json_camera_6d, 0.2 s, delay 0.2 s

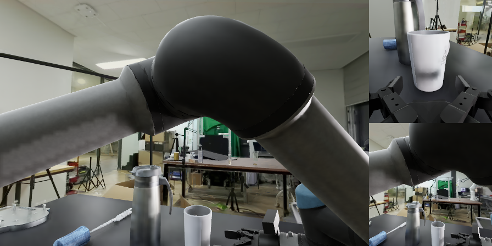R 106 336 510, -83 20 51, 54 7 84, 85. Camera 350, 1 -100 8
{"arm": {"position": [0.106, 0.336, 0.510], "rotation": [-0.132, -0.977, 0.169, 0.537, 0.073, 0.841], "gripper": 0.085}}

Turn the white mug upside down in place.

{"arm": {"position": [0.078, 0.343, 0.526], "rotation": [-0.076, -0.988, 0.133, 0.532, 0.073, 0.844], "gripper": 0.085}}
